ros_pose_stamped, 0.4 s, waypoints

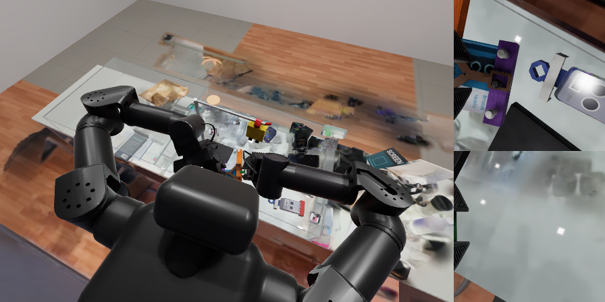R 384 5 89, 15 28 -95, -91 -34 -24, 30. L 335 92 127, 31 -21 -93, 83 53 16, 26. Camera 22 -66 894, 46 21 -86, 41 -91 0
right_pose: {position: {x: 0.3840, y: 0.0051, z: 0.0890}, orientation: {x: -0.819, y: 0.552, z: 0.018, w: 0.159}}
right_gripper: {position: 0.0299}
left_pose: {position: {x: 0.3354, y: 0.0924, z: 0.1268}, orientation: {x: 0.486, y: 0.853, z: -0.014, w: 0.190}}
left_gripper: {position: 0.0255}

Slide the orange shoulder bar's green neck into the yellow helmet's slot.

right_pose: {position: {x: 0.3777, y: 0.0135, z: 0.0926}, orientation: {x: -0.838, y: 0.518, z: -0.004, w: 0.174}}
right_gripper: {position: 0.0000}
left_pose: {position: {x: 0.3458, y: 0.1094, z: 0.1577}, orientation: {x: 0.210, y: 0.956, z: -0.108, w: 0.174}}
left_gripper: {position: 0.0435}
